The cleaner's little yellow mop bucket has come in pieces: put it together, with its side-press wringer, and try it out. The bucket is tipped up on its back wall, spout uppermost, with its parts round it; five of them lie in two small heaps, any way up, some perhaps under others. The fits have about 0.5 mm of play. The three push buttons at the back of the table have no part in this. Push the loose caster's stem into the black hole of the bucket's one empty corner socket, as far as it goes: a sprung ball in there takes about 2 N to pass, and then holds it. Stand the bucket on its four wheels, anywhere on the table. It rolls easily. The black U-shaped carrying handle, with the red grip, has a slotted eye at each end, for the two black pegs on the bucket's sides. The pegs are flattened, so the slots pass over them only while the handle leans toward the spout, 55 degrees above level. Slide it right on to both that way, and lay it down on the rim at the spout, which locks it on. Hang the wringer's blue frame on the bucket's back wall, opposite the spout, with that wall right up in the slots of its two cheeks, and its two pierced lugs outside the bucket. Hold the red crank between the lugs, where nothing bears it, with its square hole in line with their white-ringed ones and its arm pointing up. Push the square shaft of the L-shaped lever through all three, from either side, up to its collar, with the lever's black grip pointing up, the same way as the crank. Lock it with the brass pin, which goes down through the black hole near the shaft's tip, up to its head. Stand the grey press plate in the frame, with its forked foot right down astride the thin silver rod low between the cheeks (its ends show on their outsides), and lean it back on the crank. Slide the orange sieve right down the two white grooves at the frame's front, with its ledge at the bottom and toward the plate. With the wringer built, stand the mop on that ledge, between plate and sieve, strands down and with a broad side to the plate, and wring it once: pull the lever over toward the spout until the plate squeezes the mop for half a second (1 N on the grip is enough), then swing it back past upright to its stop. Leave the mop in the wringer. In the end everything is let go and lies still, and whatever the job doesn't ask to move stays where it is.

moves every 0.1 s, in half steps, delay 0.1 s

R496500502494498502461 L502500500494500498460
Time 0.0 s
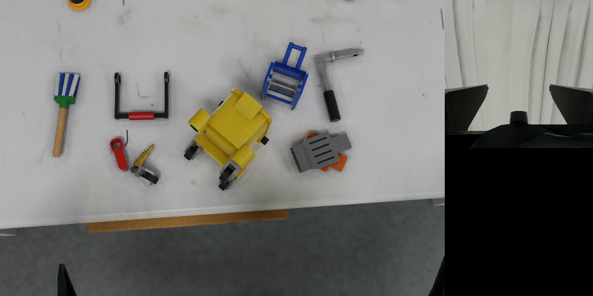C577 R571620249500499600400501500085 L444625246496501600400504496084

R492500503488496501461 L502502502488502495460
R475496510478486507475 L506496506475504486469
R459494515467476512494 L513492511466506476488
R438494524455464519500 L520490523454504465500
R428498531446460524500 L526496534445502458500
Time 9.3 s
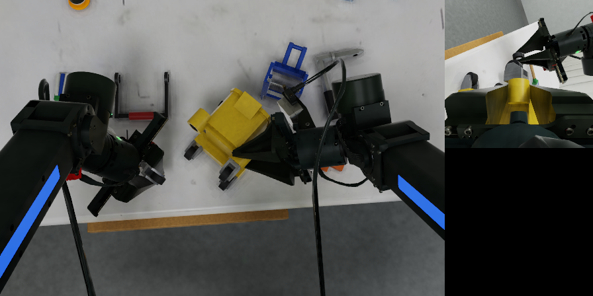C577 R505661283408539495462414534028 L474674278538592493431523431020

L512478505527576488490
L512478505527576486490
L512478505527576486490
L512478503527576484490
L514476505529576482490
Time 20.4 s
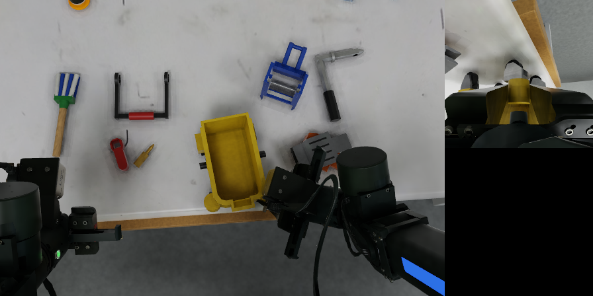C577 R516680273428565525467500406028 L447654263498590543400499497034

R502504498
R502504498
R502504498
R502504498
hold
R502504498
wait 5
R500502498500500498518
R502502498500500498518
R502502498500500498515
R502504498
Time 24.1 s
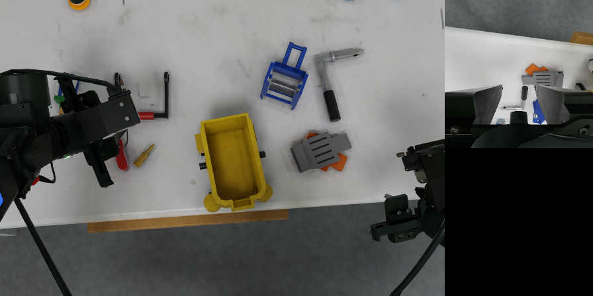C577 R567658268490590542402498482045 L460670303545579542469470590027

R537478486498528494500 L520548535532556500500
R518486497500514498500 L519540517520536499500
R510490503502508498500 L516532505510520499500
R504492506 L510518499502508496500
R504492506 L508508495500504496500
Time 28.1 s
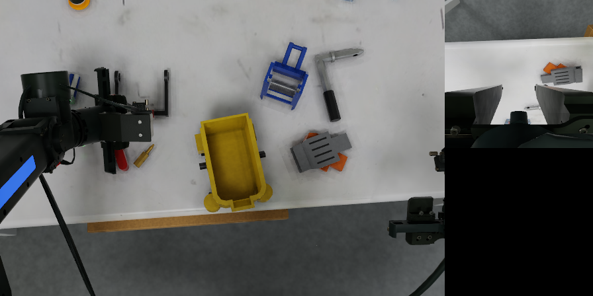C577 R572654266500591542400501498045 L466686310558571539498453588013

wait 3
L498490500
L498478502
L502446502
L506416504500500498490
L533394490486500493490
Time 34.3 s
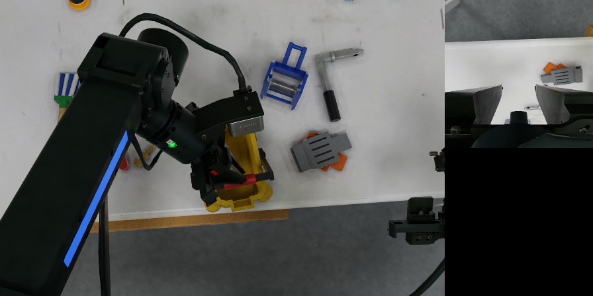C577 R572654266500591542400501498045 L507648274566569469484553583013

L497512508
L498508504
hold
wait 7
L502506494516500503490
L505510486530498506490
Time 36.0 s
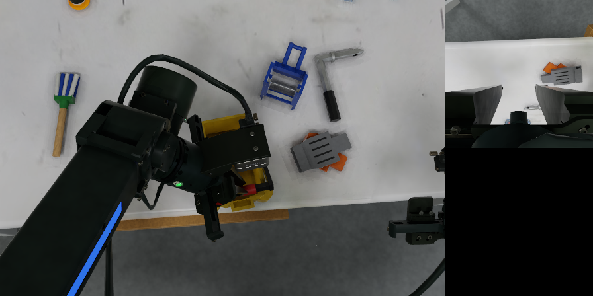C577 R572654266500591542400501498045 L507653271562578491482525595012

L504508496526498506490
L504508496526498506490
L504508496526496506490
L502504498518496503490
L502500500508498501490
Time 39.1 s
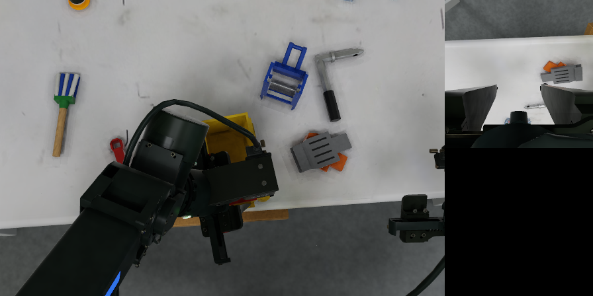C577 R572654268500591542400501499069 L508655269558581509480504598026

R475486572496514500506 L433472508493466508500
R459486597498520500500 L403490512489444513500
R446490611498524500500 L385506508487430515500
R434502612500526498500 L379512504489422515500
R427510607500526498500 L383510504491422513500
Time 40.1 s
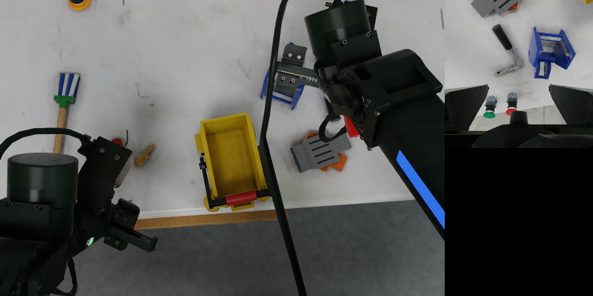C577 R536656317513588546404499529083 L459654266515591539404503530026

R440570532504518496500 L417506482504438506500
R477558518502514496500 L443502490504458504500
R501546510500508496500 L460500495504472504500
R510524507 L478498501504484502500
R508514505 L486498503504492502500
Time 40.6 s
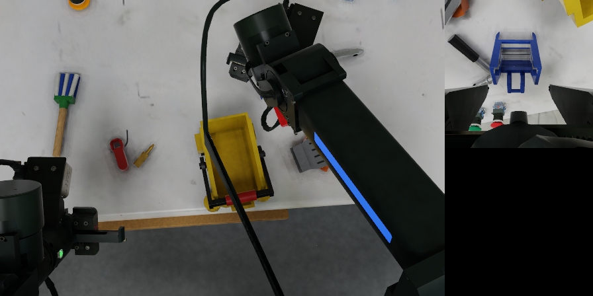C577 R527667322516587546406499535083 L448655263501591542400501500026

R506510500 L490498503
R506510498 L492498501
R506512498 L492500501
R506512498 L492500503
R504510498 L494498504
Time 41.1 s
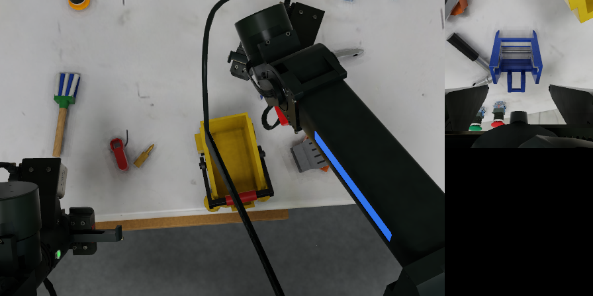C577 R527667322517587546407499536083 L447655263500590543400500498026

R504506498
hold
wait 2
R502516500
R504530502
R504526502498502500500
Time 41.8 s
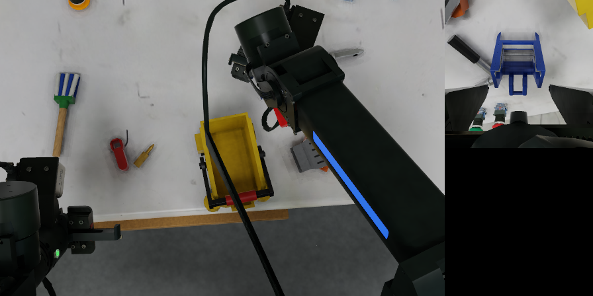C577 R528670322518587546407500536083 L446654263499590543400500497026

R502520504
R500516506
R500516506
R500510506
R500508506
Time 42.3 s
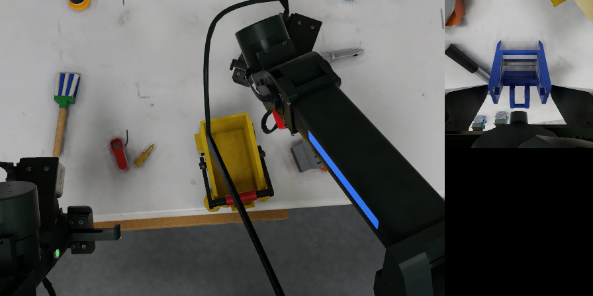C577 R529675322519587545407501537083 L446654263499590543400500497026

R500510504
R500512504
R500514504
R500514504
R500508502
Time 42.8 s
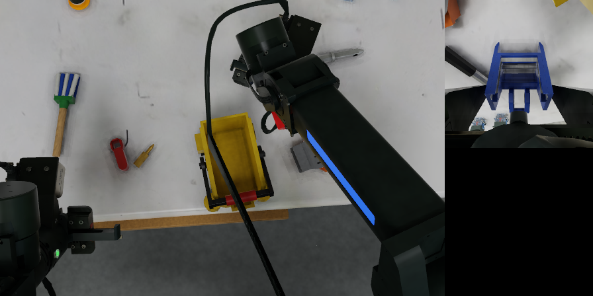C577 R529678323519587545407501537083 L446654263499590543400500497026

hold
hold
hold
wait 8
R498500500500500500460
R498500500500500500460
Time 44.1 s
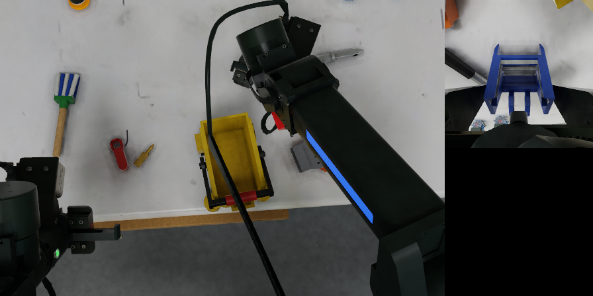C577 R529679323519587545407501537076 L446654263499590544400500497026

R500500500500500500460
R500500498500500500460
R500500498500500500460
R500500498500500500460
hold
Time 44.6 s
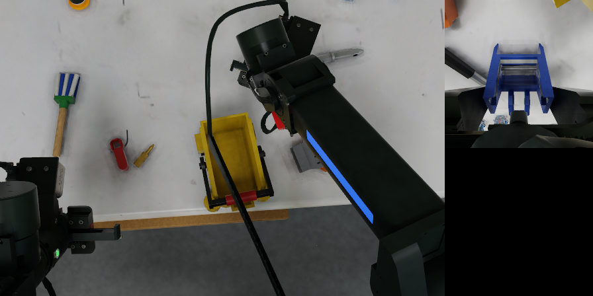C577 R529679323518587545407500537065 L446654263499590544400500497026

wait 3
R500488500
R498476498
R486446501498492500490
R474416506500484500490
R452388503500468500490
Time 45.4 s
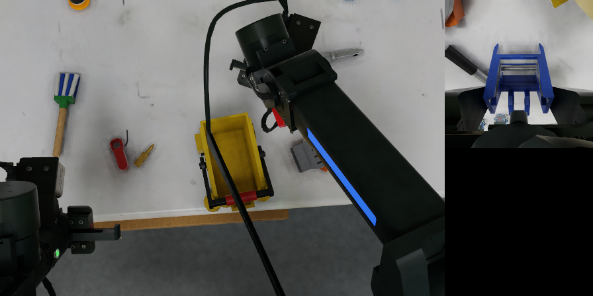C577 R528674323518588544406501535065 L446654263499590544400500497026

R436380494498456498490
R422392463498450498490
R418406436498452498490
R424430411500458500490
R431450395502462502490
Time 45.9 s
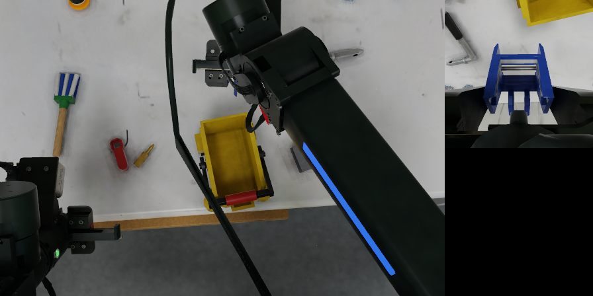C577 R510648312502589546400502499065 L446654263499590544400500497026

R446472404504470504490
R459484423506476504490
R479502460506488504490
R487512489506494504490
R493506508506498504490
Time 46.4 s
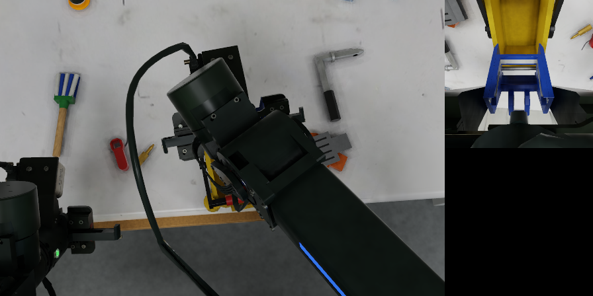C577 R502647295493589546402502482065 L446654263499590544400500497026

R495494508
R495490508
R496490506
R496490506
R495490508
R498492506
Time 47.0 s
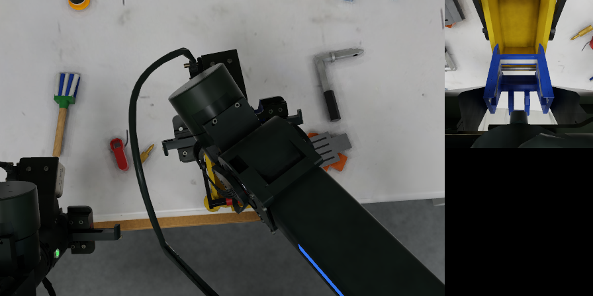C577 R502648295492588547402501481065 L446654263499590544400500497026

R498494504
R498494502
R498496502
hold
hold
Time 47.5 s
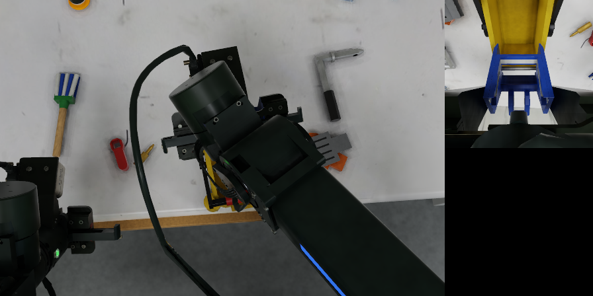C577 R502647296492588547402501482065 L446654263499590544400500497026

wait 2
R502506498
R502508498
R502514498
R502516498
R502514498
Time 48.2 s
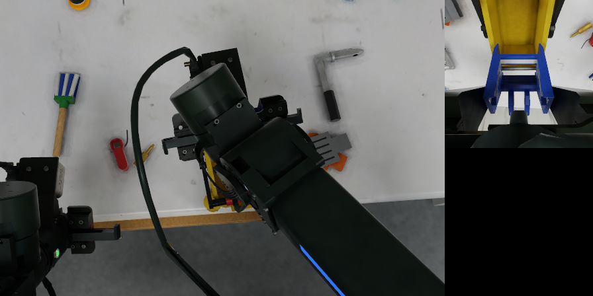C577 R502649295491588548402500481065 L446654263499590544400500497026

R502514500
R500516500
R500516500
R502518500
R502522500
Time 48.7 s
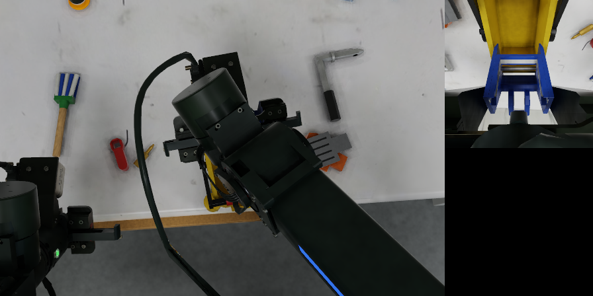C577 R502650296491587548402500481065 L446654263499590544400500497026

R502522498
R500522498
R500522500
R500522500
R500522498
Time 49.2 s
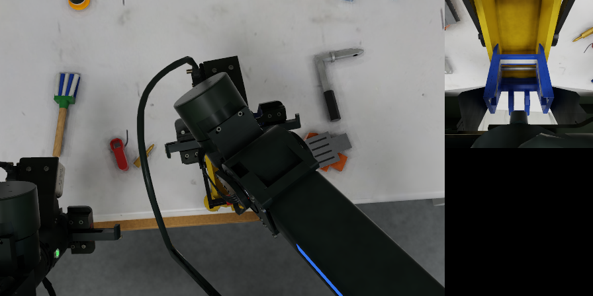C577 R502653296491587548402500481065 L446654263499590544400500497026

R500522498
R500520498
R500516498
R500512498
R500510498
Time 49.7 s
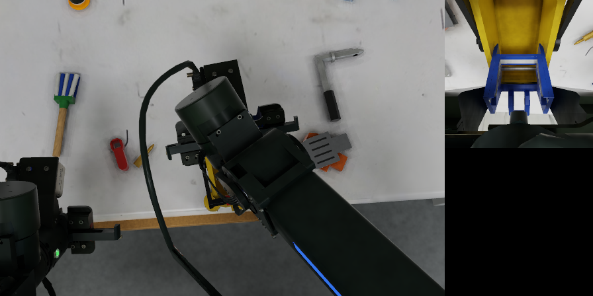C577 R502656296491587548402500481065 L446654263499590544400500497026

R500510498
R500510498
R500510498
R500508498
R500504498
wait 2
R502502500500502500515 L503508508498496500500
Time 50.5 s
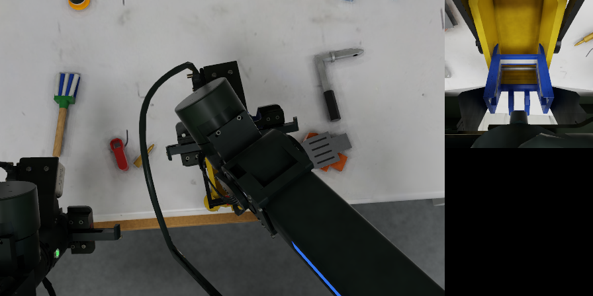C577 R502657296491587548402500481065 L446654263499590544400500497026

R502502500500502500515 L505514518498492500500
R500502498500500500513 L513534543498482500500
L520548565498476500500
R502488498 L533572582500468500500
R502474496 L538586591502460500500
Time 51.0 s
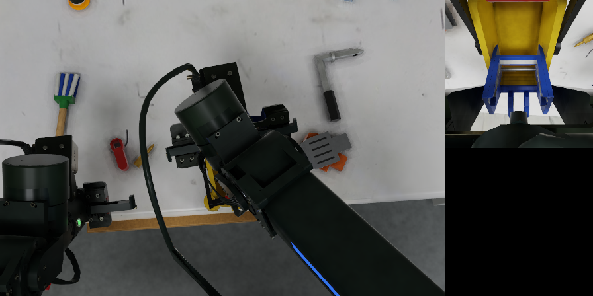C577 R502657295491587548402500481079 L450662272494591541401499486026

R505440488 L535588573504464498500
R507408484 L526582556506470500500
R548398501 L514558533504482500500
R589406516498502502500 L505540516502490500500
R626432535 L497520508
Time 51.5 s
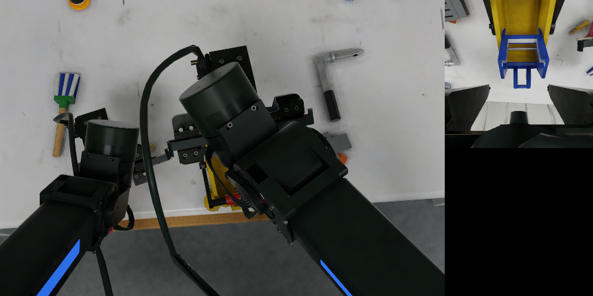C577 R507641295491587549402499482079 L456680286486591540406500466026

R632450539498500502500 L496512502
R632466535502496504500 L496506498
R632470533504494504500 L496506498
R634472531510494503500 L496506498
R634476527512494503500 L496506496
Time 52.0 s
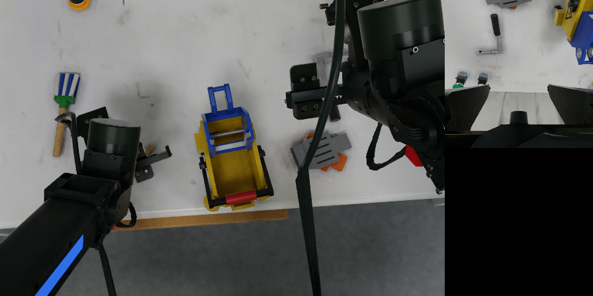C577 R540631304491587549401498485079 L457681287485590541406501465026

R622498532520494501500 L496504496
R609522541526494498500 L498504498
R525560544526494496500 L498504498
R451582547526496498500
R413606538522496499500
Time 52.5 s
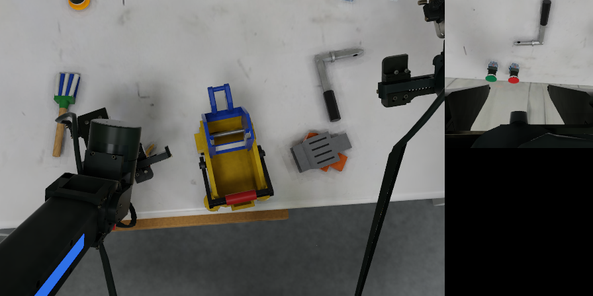C577 R563639312492579561401503484079 L456682287485590540406500465026

R428612533520500501500
R462616528516504501500
R478622523512504503500
R493610516510502503500
R497594508508502503500
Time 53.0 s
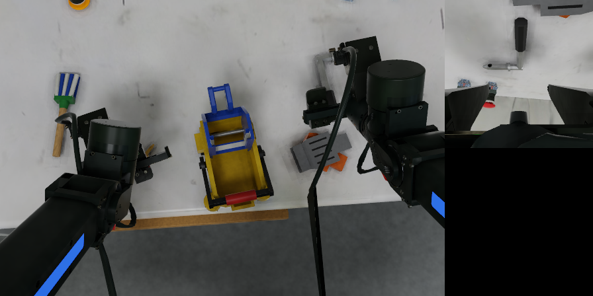C577 R549671316491574567402505481079 L456682286484590540406500465026

R500556506508502503500
R500532504
R500508506
hold
hold
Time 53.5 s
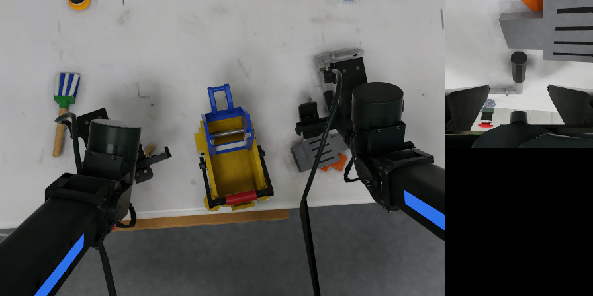C577 R549683317491572569402505482079 L456682286484590540406500465026

hold
hold
R498510504500500502460 L500510500
R498516506500498502460 L500518502
R498518506500498502471 L500520502
